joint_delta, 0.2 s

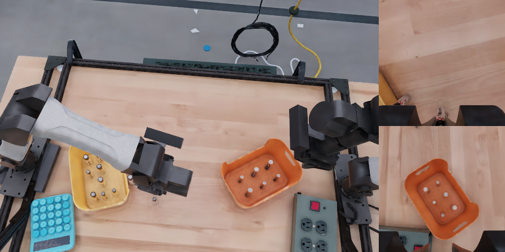R joints -7 55 60 -68 0 0, 6 -280 194, 1 46 -89, 100 -3 0, 33. L joints -5 117 90 -64 -20 -88, -56 87 67, 34 -4 -94, -23 -97 -4, 11. Camera -307 -7 967, 44 1 -90, 7 -100 2

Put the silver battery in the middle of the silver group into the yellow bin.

R500500500500500500499 L501378495425501586489
